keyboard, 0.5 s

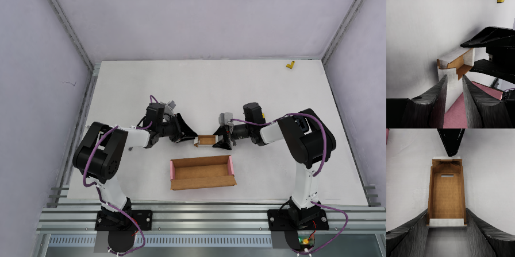R 53 928 477, -95 31 1, 1 0 100, 45. L -35 902 489, 77 52 38, 57 -82 -2, 19. Camera 946, -3 87 50, 100 4 0

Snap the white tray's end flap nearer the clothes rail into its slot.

R> x7 L> r1 w1
